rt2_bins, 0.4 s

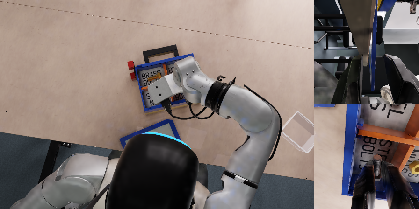R 269 -1 63, 1 -3 -100, 75 66 -1, 10. L 35 84 2, 79 -61 0, 1 1 100, 25. Camera 56 7 920, 17 6 -98, 30 -95 0

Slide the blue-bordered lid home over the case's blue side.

0 128 128 128 128 128 128 255 132 125 128 129 127 128 175
